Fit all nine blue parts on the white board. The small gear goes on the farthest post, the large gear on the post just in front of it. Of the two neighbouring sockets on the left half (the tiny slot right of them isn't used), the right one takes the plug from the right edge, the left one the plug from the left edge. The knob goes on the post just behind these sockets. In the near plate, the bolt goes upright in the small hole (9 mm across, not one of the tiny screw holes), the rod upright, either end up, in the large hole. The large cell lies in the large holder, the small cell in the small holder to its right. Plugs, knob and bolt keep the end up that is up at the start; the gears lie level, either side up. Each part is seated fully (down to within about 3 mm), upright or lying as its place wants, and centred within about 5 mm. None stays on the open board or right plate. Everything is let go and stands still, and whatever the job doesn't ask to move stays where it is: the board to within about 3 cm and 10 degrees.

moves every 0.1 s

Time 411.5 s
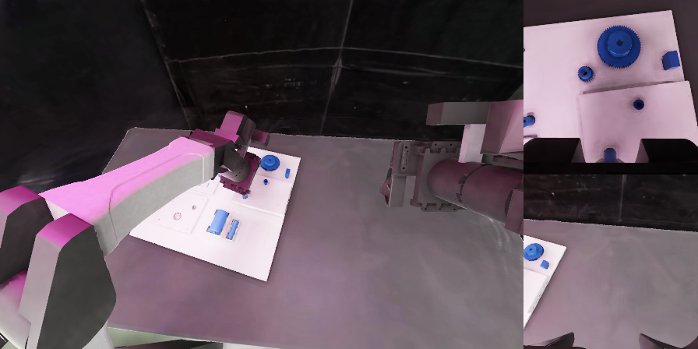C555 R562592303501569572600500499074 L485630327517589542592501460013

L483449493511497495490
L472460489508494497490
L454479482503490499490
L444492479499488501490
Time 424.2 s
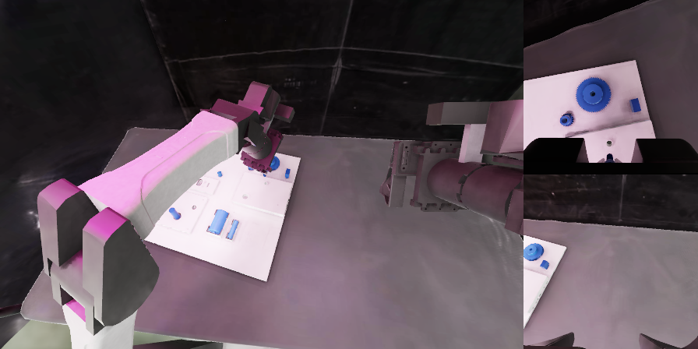C555 R562592303501569572600500499074 L498621336522587544589500455010

L440498480494489504491
L427496477493487504491
L421492475494484504491
L420490473495483504491
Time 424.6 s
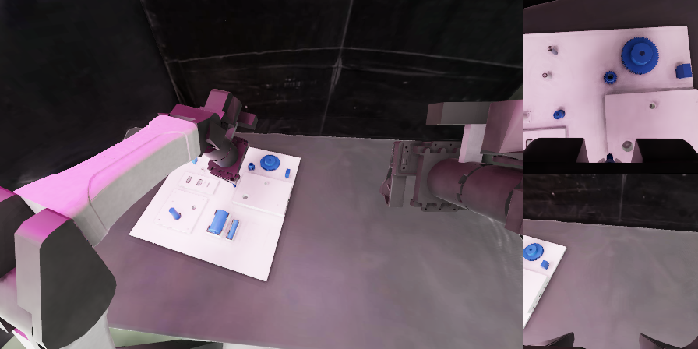C555 R562592303501569572600500499074 L476623330512592538595501469010

L426496474495484504491
L432505475493484504491
L445516479491487504491
L455523482490489504491
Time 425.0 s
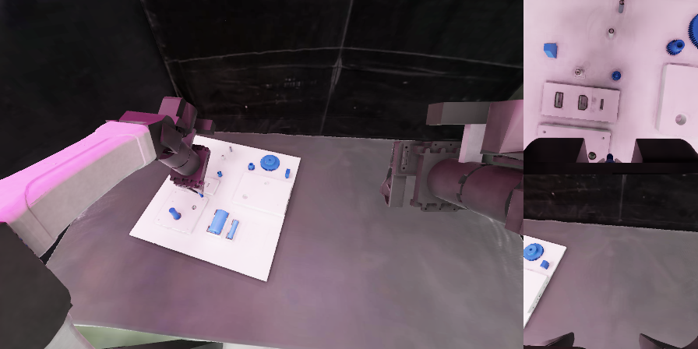C555 R562592303501569572600500499074 L455625324504595531599501485010

L472524486491493503491
L483526490492496503491
L491523493493498503491
L494520493494499503491
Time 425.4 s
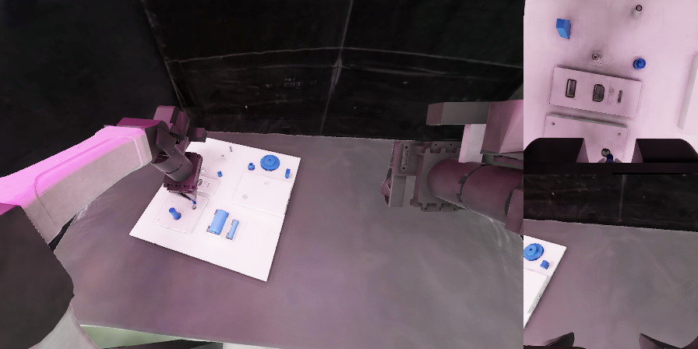C555 R562592303501569572600500499074 L450631322502597525599501489010

L494512495496499503491
L494507495498499502491
L495505496
L495505496
L494505496
L494505496
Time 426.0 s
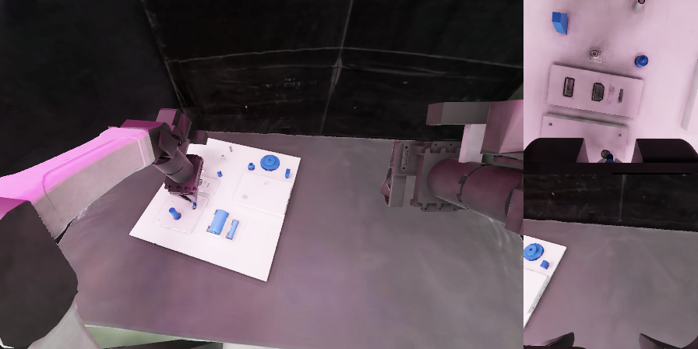C555 R562592303501569572600500499074 L450632321502597524599501489010

L495505496
L496503498
L497501500
L498499502
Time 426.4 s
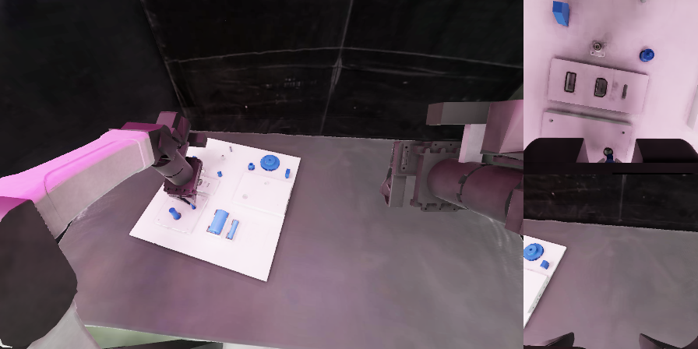C555 R562592303501569572600500499074 L449634320501598522599502490010

L499499502
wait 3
L501501501
L500503502500501500491
L500504501
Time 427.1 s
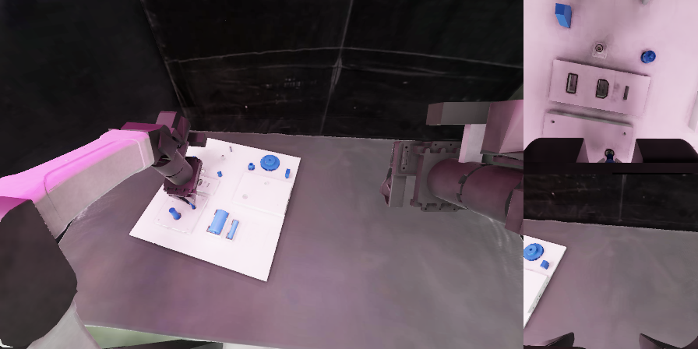C555 R562592303501569572600500499074 L449634321500597523599502490010

L500506500498500501491
L500506500
L501506501
L501504502
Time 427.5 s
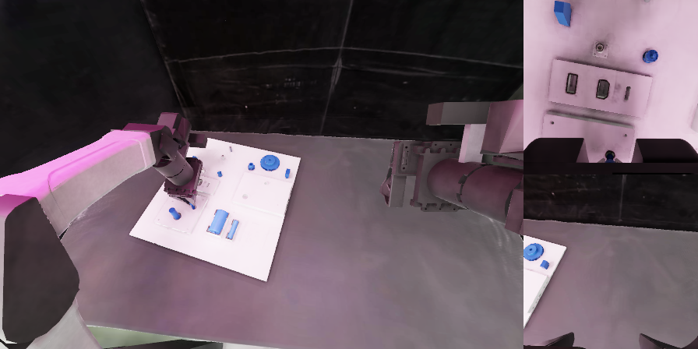C555 R562592303501569572600500499074 L449635321500598522599503490010

L501504503
L501504504
L502504505
L502504504
L502504504
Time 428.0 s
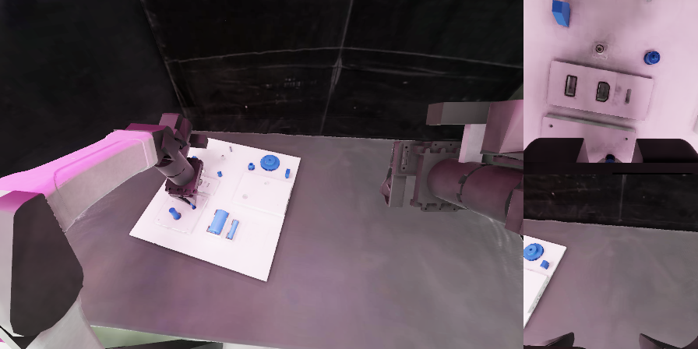C555 R562592303501569572600500499074 L449636321499598521599503490010

L502501503
L501502502
L501502502
L501502502
L501502502
L501502502
L501502502
L501502502
L501502502
L501502502
L501501502
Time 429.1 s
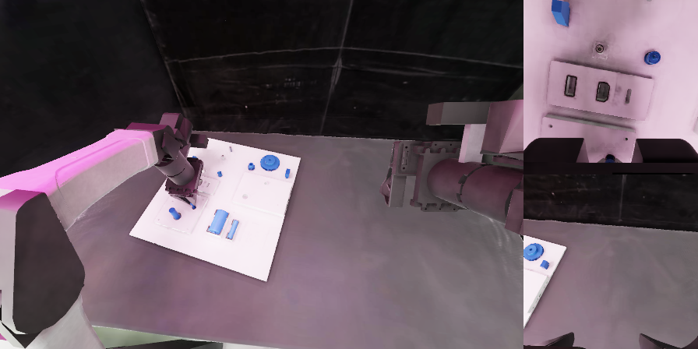C555 R562592303501569572600500499074 L449636321499598520599503490010

L501501502
L501501502
L501502501504501499491
L500502500507500499491
L500503499511500498491
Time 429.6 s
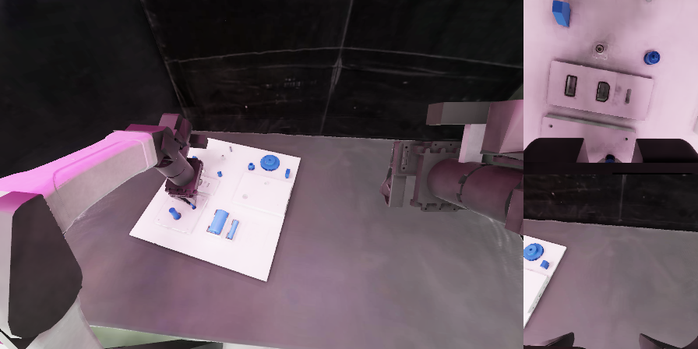C555 R562592303501569572600500499074 L449636321500597523599503490010

L500503499513500498491
L500504499514500498491
L500504499514500498491
L500503499512500498491
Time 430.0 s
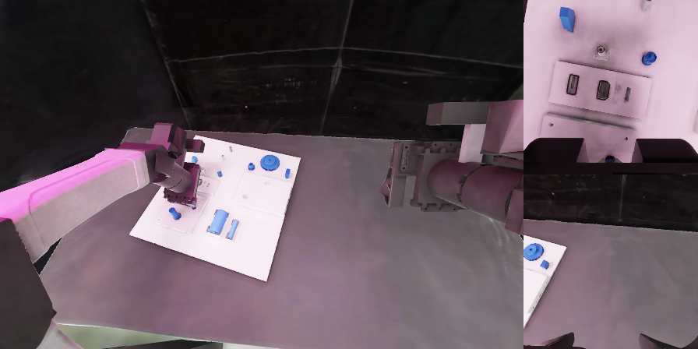C555 R562592303501569572600500499074 L449636321501594534600502490010

L500501499510500498491
L500501499506500499491
L500501499504500499491
hold
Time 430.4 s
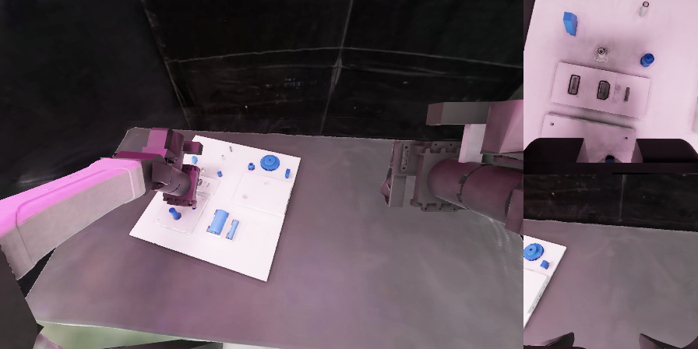C555 R562592303501569572600500499074 L449636320502592540600502491010

L500502499
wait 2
L500502499
hold
L500501499502500500514
L500501499502500500511
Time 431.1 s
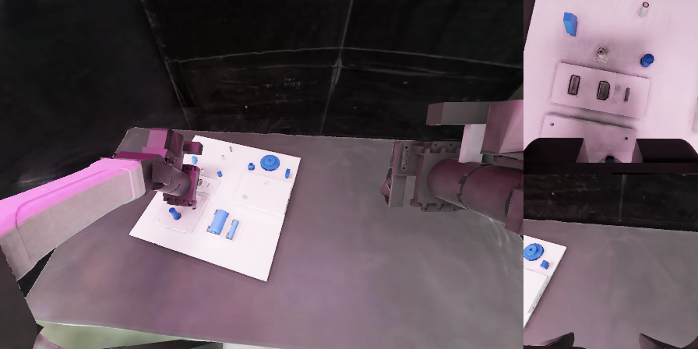C555 R562592303501569572600500499074 L449636321502591541600502491017

L500501499502500499510
L500500497
L500499496
L500497497
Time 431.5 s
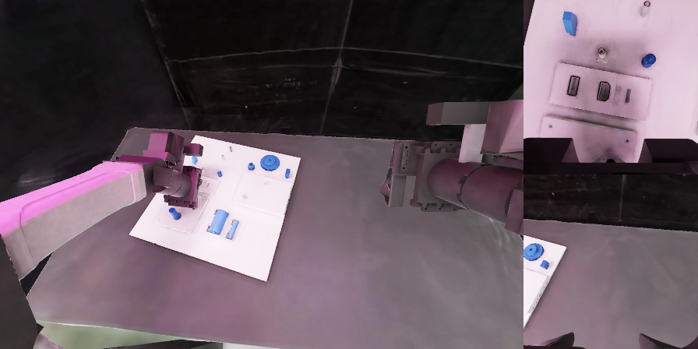C555 R562592303501569572600500499074 L449638321502591542600502491018

L500496498
L500493498
L500490498502500500500
L500479498505500499500
L500468498508500499500
L504460502511501499500
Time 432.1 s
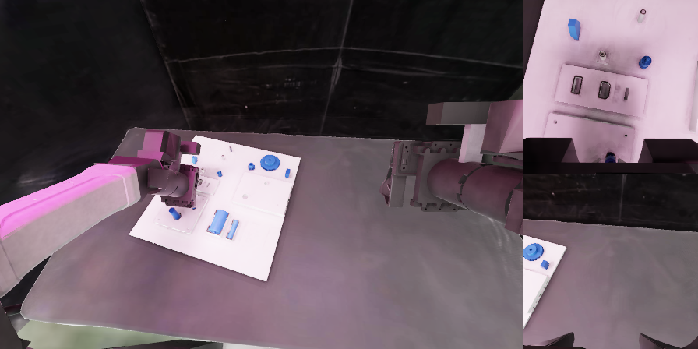C555 R562592303501569572600500499074 L449633320502589546600502491018

L508458504511501499500
L518469506507502499508
L527479508504503499508
L543486514501505500500
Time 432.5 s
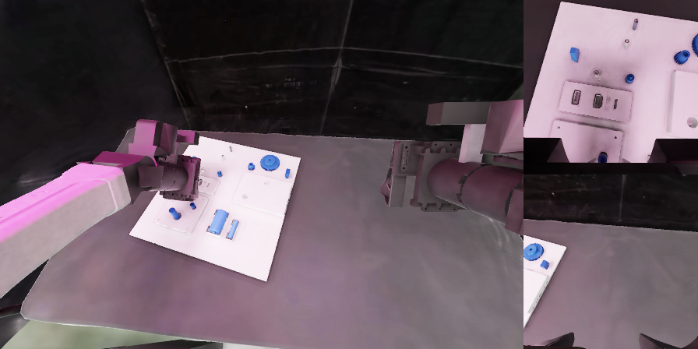C555 R562592303501569572600500499074 L453624322505584554599502488027

L553489519500506500500
L563495524499506500500
L568500523498506500500
L572501523499505500500
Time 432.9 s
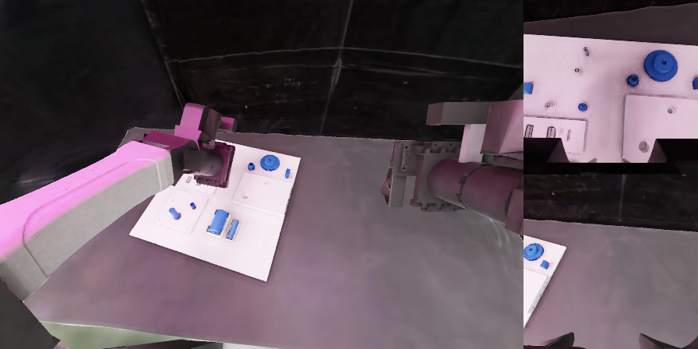C555 R562592303501569572600500499074 L475622330511583554598501478027

L574499524500504500500
L572498524502502500500
L569498524502500499500
L560500520502499499500
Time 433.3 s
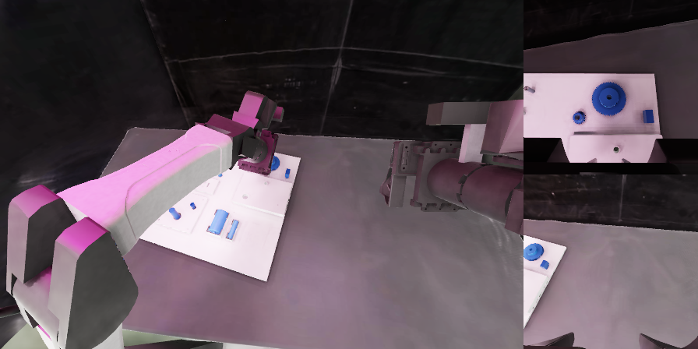C555 R562592303501569572600500499074 L500621339517580557596500472027

L553502518502498499500
L540506512501496500500
L531508509500496500500
L519516504498496502500
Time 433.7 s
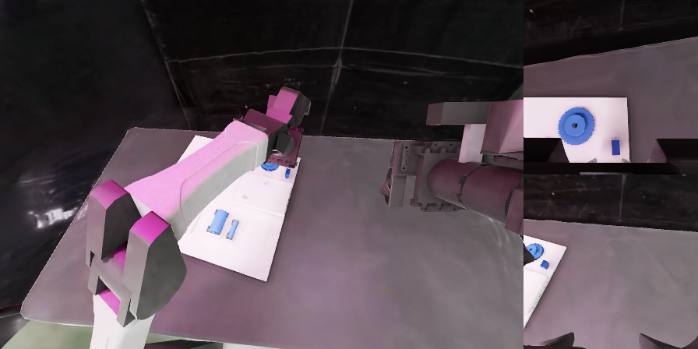C555 R562592303501569572600500499074 L514621345518578560596498473027

L511521502496496503500
L505526500495497504500
L502527498495498504500
L501522497495499504500
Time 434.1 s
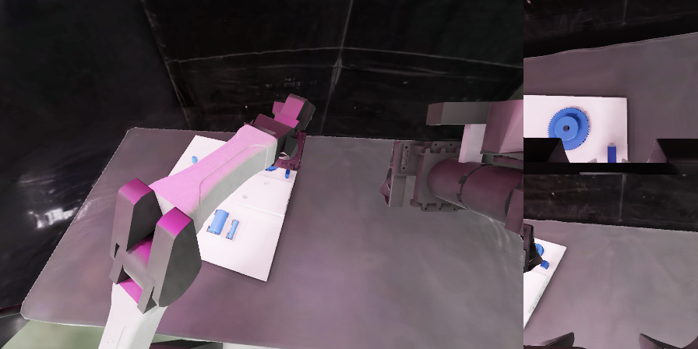C555 R562592303501569572600500499074 L515628346515580558597499475027

L502515497497499503500
L502510497497499502500
L502506498
L503505498
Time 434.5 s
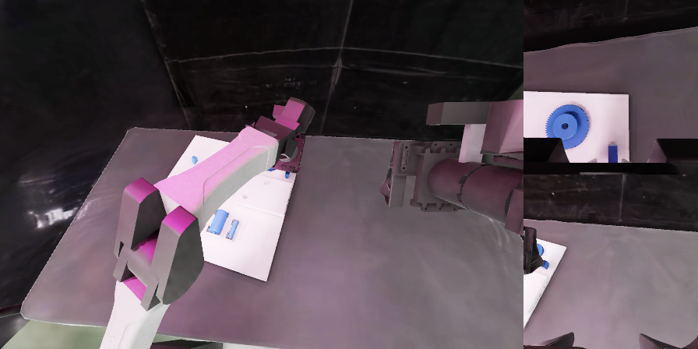C555 R562592303501569572600500499074 L515629345514581557597500476027

L503505498
L503505499
L502505498
L502504497
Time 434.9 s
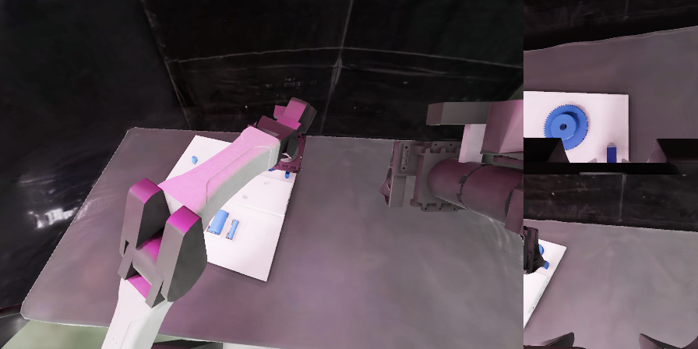C555 R562592303501569572600500499074 L515630346514581557597500476027

L501502498
hold
L500498501
L500499502
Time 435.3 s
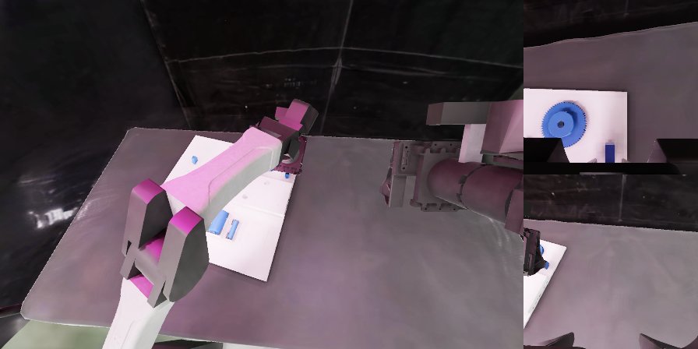C555 R562592303501569572600500499074 L516631345513582556597501476027

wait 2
L500501503
L501503505501500500500
L501507506501499501500
L501511507
L501511505
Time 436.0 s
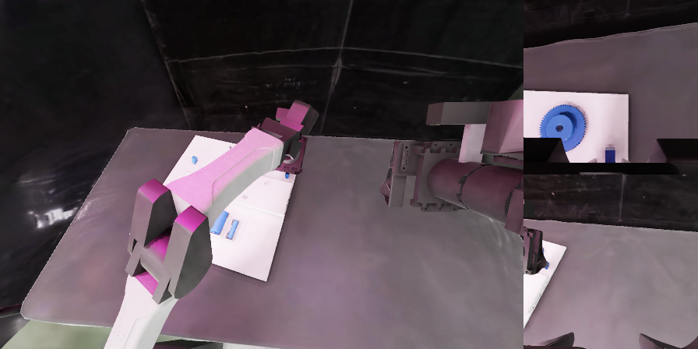C555 R562592303501569572600500499074 L516633346512582556597502477027

L501510504500500501500
L501506503
L502503504
L501501503
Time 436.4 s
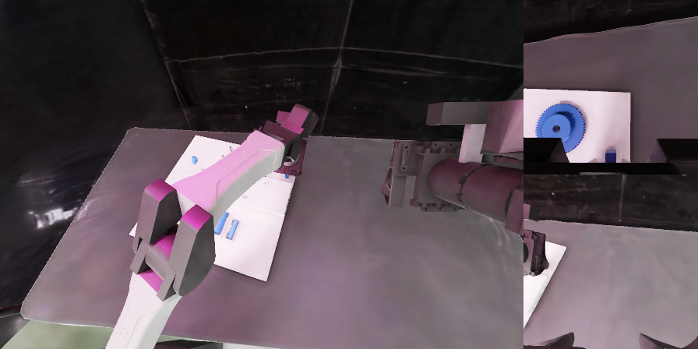C555 R562592303501569572600500499074 L516635346511583555597503477027

L501500503
L501500503
L502500503
L501500503
L501500503
L501501502
hold
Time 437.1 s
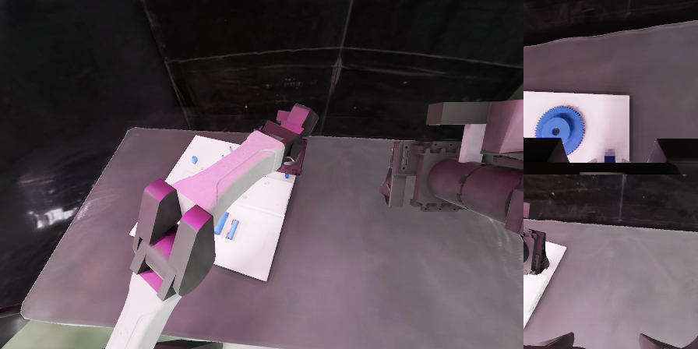C555 R562592303501569572600500499074 L516635347512582556597502477027

hold
L499502499
L498503499
L498503499
L498503498
L499503498
L499503498
L499502499
L499502499
L499501499
hold
L499501499
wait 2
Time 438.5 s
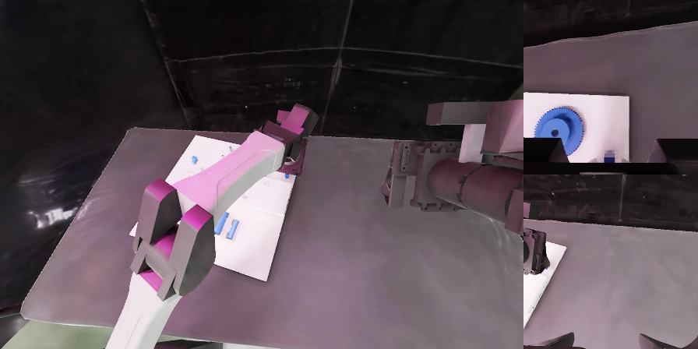C555 R562592303501569572600500499074 L517635347512582557597502477027

L499501499499500501473
L499501499499500501473
L499500499499500500487
L500500499499500500491
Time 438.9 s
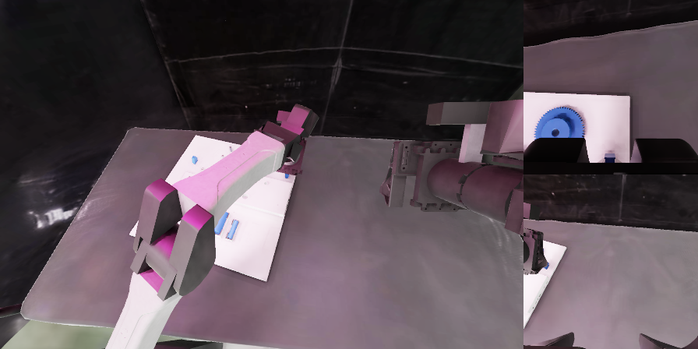C555 R562592303501569572600500499074 L516635347512582557597502477009

L500500499499500500491
L501500498499500500492
L500497499
L500494499501500499492
L500481499503500498492
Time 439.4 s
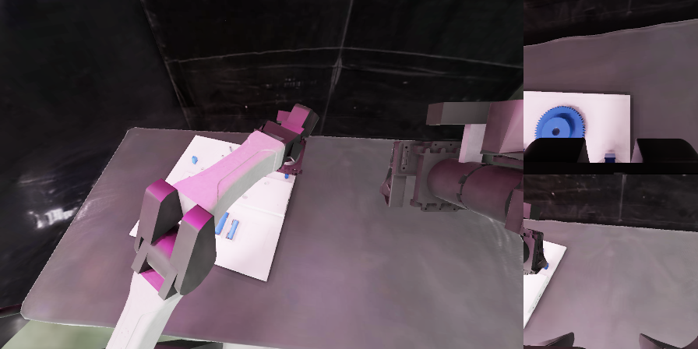C555 R562592303501569572600500499074 L516635347511582556597503477009

L500469499504500496492
L494453499506501495492
L488438498508501494492
L475430497509503493492
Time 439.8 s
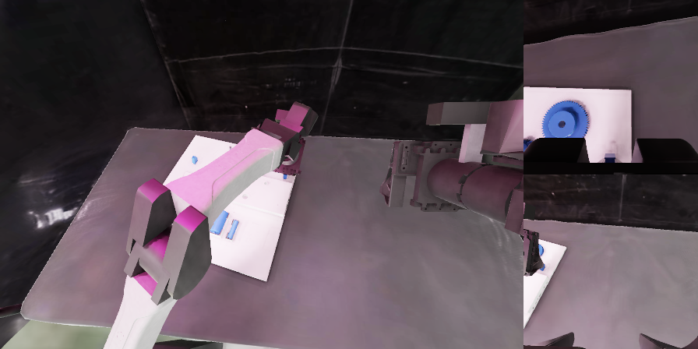C555 R562592303501569572600500499074 L514631344511582556597503476009

L464429500509504493492
L444443503507505494492
L432459505506505496492
L421475501504505497492
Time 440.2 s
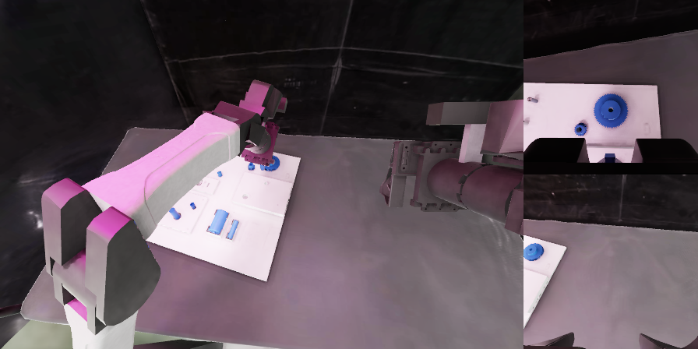C555 R562592303501569572600500499074 L498619343513581557597502475009

L417481499504505498492
L421483500505505497492
L425482502507505496492
L437489504507505496492
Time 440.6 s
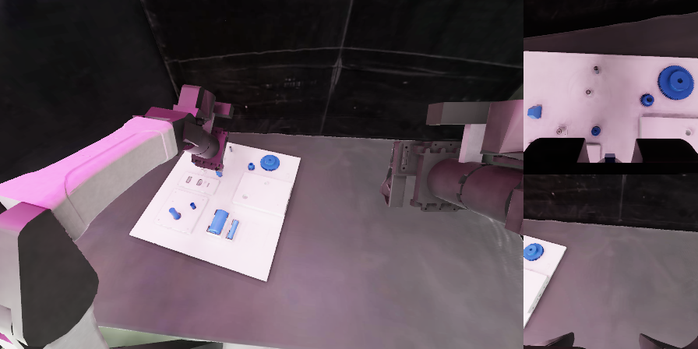C555 R562592303501569572600500499074 L465622340511585551597501477009

L445498504506505496492
L462507505504505496492
L475513505503505497492
L490513508502504497492
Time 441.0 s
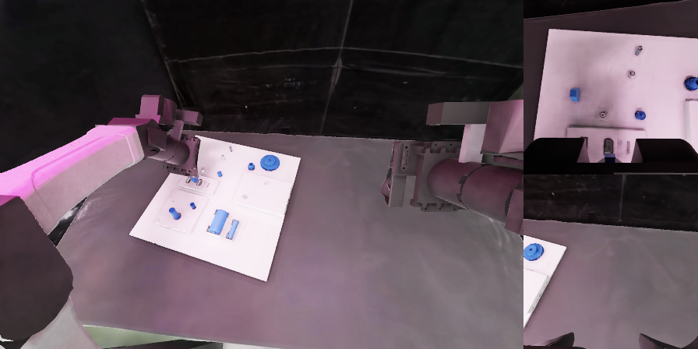C555 R562592303501569572600500499074 L449628339512587548597499477009

L498516509501503497492
L503514508501503498492
L504506508503503498492
L504496509505502498491
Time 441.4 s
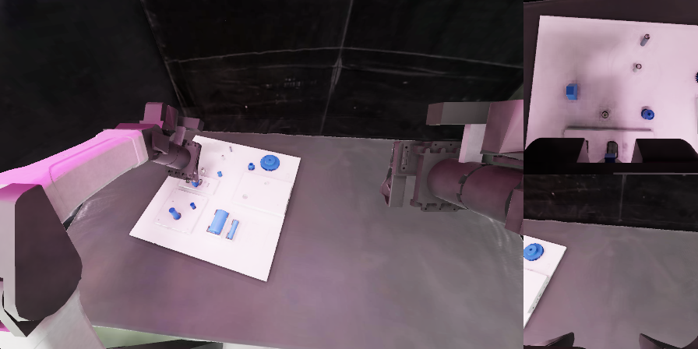C555 R562592303501569572600500499074 L448633339514589544597497476009

L504495508505502498491
L504495508505501498491
L504495508505501498491
L504495508505501498491
L503496506504501498491
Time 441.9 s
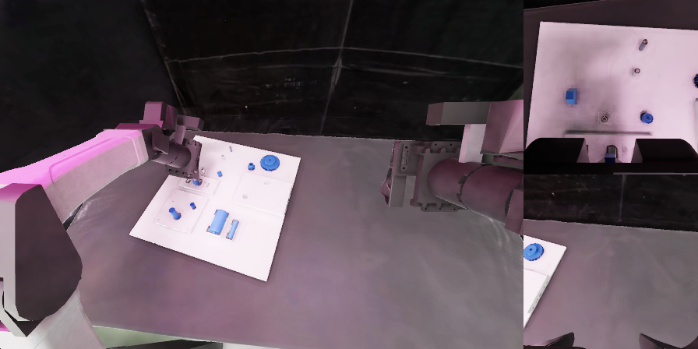C555 R562592303501569572600500499074 L449633341515587547597497475009

L502497504503501499491
L501498501
hold
L500498499
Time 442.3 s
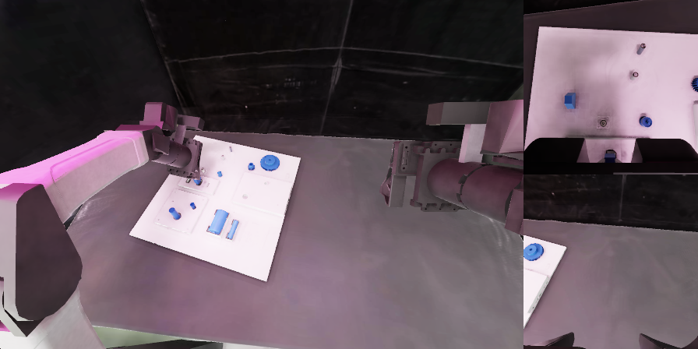C555 R562592303501569572600500499074 L449633341516586548597497474009

L499497499
L499497499
L500496500
L500496500
L500496500
L500496500
L500496500
L500496500
L499496500
L499497500
hold
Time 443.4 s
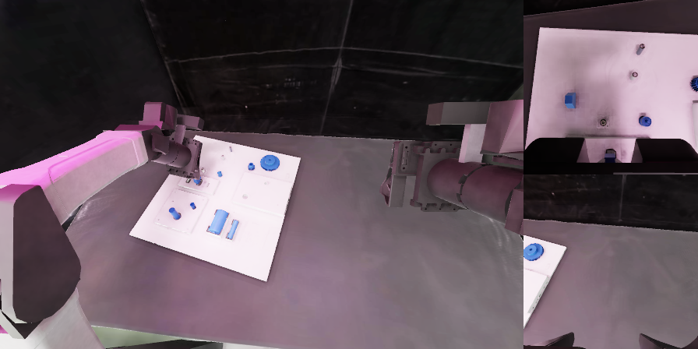C555 R562592303501569572600500499074 L449632341516586548597497474009

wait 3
L501501500
L502500499499500499491
L501501499
hold
hold
L502501500
L502502500
L501503500
L501503500
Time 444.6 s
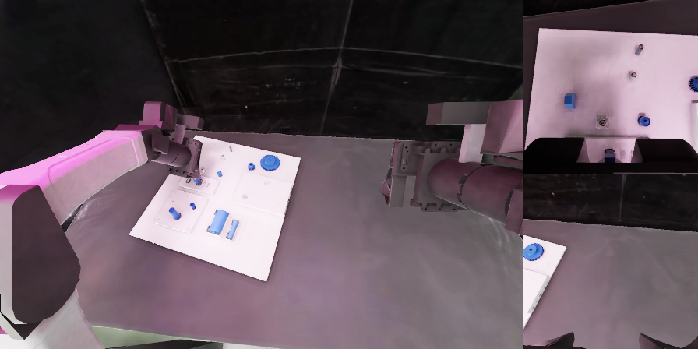C555 R562592303501569572600500499074 L449632341516586548596496474009

L500504500
L500507500498500500491
L500509500
L501510500
L501512500497500500491
L500513500497500500491
L500514500497500500491
L500515501497500500491
L500515501496500500491
L500516502496500500491
L500515503497500500491
L500513503
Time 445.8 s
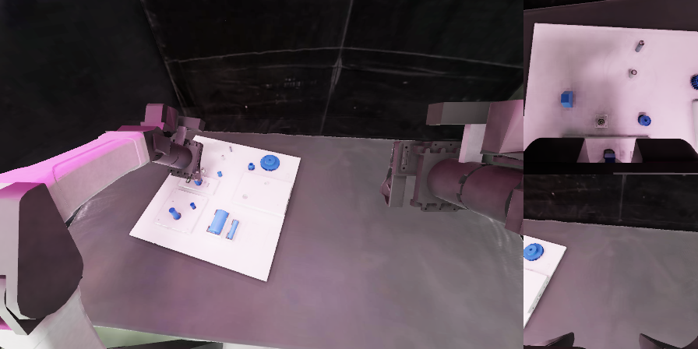C555 R562592303501569572600500499074 L450634341517587547596496474009

L501510504
L501510504
L501510504
L500510504
L500509503
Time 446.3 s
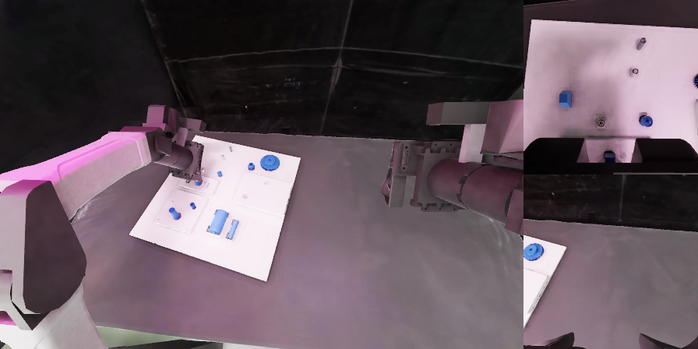C555 R562592303501569572600500499074 L450636341517587546596495474009

L500505503
L500502502
L500502502
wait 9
L500501500500500501514
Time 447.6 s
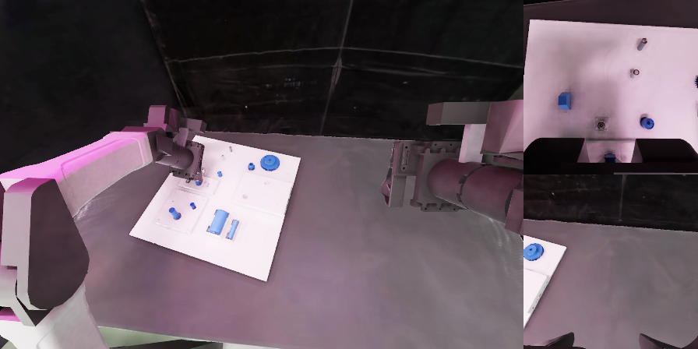C555 R562592303501569572600500499074 L450636342517587545596495474009

L500501501500500501510
L500501501500500501510
L498498499
L499498498
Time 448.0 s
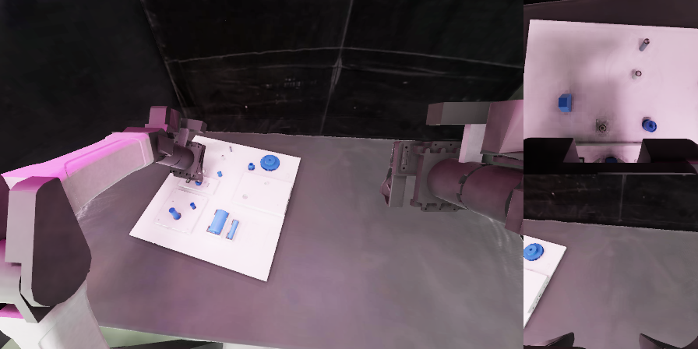C555 R562592303501569572600500499074 L450637342517587546596495474017

L499498498
L499498498
L499498498
L499498498
L499498498
L499498498
L499498498499500500482
L500498498499500500482
L498498499500499501491
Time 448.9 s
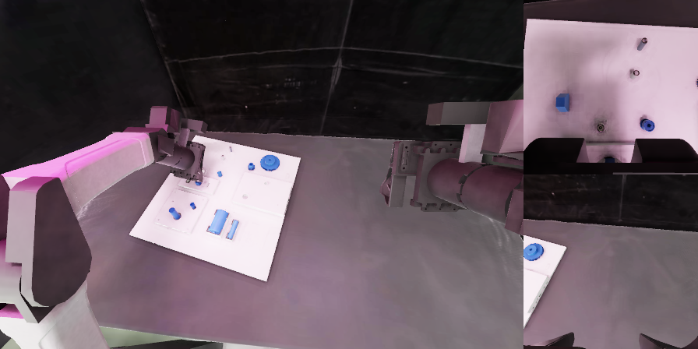C555 R562592303501569572600500499074 L450637342517588545596495473009

L500498499500500500491
L499498499500500500491
L499497499
L500497499
L500497499
L500497499
L500497499
L500497499
L500497499
L500497499
L500498499
L500498499
L501498499
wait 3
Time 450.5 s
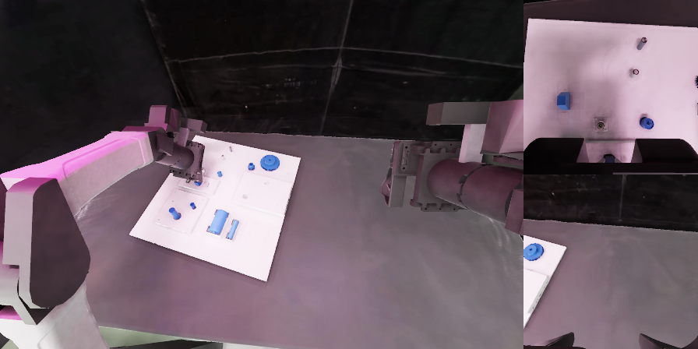C555 R562592303501569572600500499074 L450636342517588545596495474009

hold
hold
L500501501501500500514
L500501502501500500511
L500501501501500500511
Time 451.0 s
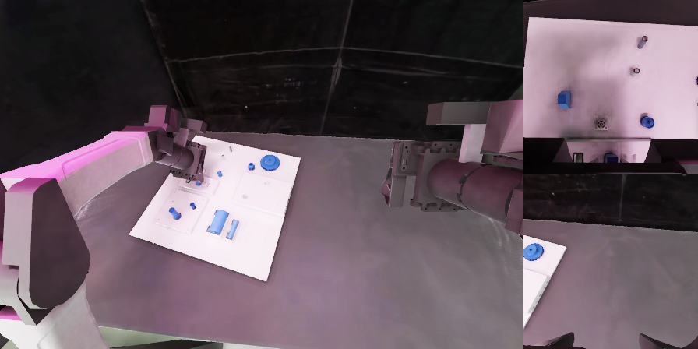C555 R562592303501569572600500499074 L450636341516588544596495474022

L500501502
L500500503
L500500503
L500500502
L500497502
L501494502502500500500
L500484502504500500500
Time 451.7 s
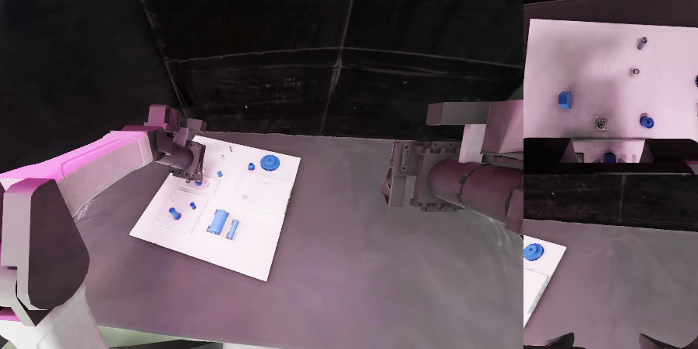C555 R562592303501569572600500499074 L450635342516588545596496474019

L500475502507500499500
L499470504507500500500
L498471506507500500500
L496482512504499501500
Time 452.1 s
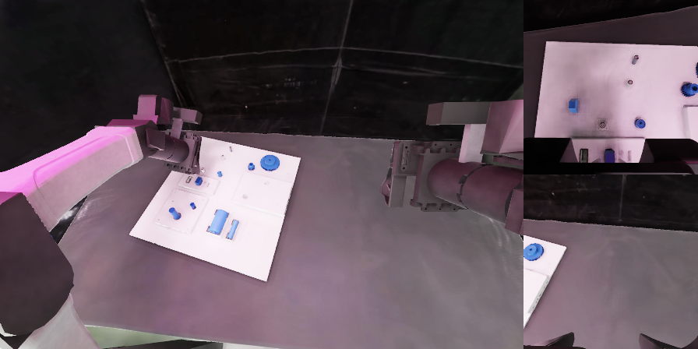C555 R562592303501569572600500499074 L450627343517584552596497473019

L493490518501499502500
L489495526499498503500
L486504529497498504500
L483517526494497504500
